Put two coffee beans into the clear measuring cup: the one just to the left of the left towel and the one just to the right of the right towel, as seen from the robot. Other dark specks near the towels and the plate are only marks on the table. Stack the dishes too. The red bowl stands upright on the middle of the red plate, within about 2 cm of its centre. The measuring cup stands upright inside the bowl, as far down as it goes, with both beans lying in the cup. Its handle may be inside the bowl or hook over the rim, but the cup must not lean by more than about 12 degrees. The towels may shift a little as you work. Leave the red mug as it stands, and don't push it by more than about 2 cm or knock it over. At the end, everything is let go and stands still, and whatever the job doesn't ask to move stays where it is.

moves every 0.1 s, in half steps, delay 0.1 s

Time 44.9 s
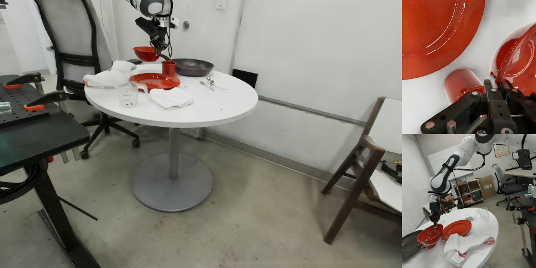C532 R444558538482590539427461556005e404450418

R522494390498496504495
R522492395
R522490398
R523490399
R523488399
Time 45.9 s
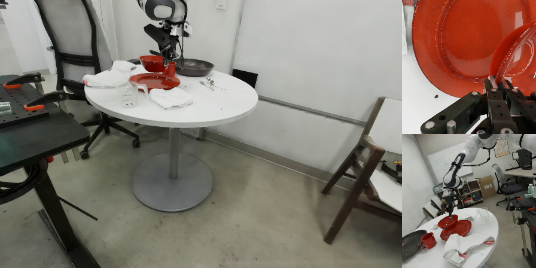C532 R460563503480591537427461557005e412442400

R496542464
R493544478
R496538486
R496532493
R497524495
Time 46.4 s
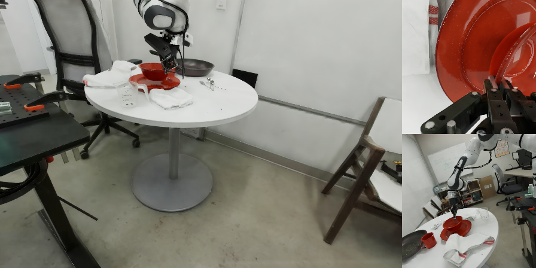C532 R461571497480591537427461556005e414445398

R497520499
R498516501
R499516503
R501516502
R502516503
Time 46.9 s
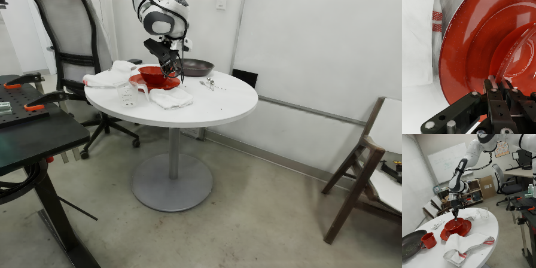C532 R461575496480591537427461556005e416447398

R503512505
R503506505
R502502506
R502502506
R502502506
R502502506
R502502506
R500502504
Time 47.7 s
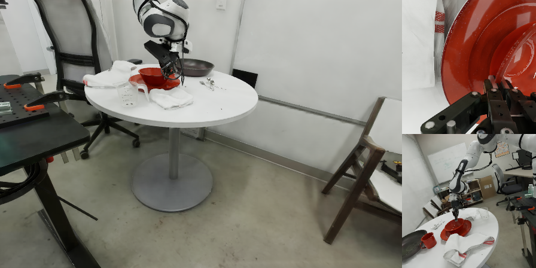C532 R461577496480591537427461556006e416448398

R499502503
hold
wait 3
R497502499
R498500497498500501523
R498498497498500501523
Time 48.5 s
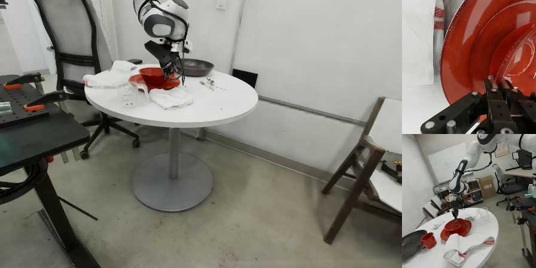C532 R461577497480590538427461555006e416449398

R500498496498500501522
R501494497500500500513
R504482495
R506474491
R510448479
